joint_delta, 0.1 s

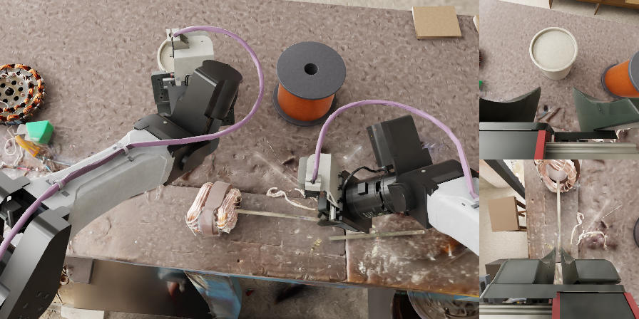R joints 18 91 50 -27 -40 -56, 270 -129 48, 7 71 -70, 99 -12 -2, 10. L joints -36 114 79 -5 -37 -25, 466 86 97, 85 13 -52, 14 -99 -2, 70. Camera -4 5 845, 43 0 -90, 0 -100 0

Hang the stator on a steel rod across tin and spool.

R527507506525526546490 L531444398555667638494
